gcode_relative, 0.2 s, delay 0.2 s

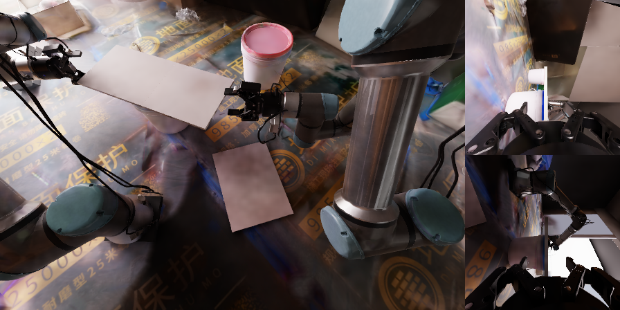R 335 73 197, 12 99 -7, 1 6 100, 88. L 504 572 197, 14 -99 -5, 1 -5 100, 87. Camera -64 32 651, 43 3 -90, 2 -100 -2

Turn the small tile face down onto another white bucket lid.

T1 G91 G1 X0.8 Y5.8 Z-0.7 A0.0 B0.0 C0.0 S87.2
T2 G91 G1 X0.9 Y-5.6 Z0.1 A0.0 B0.0 C0.0 S87.2
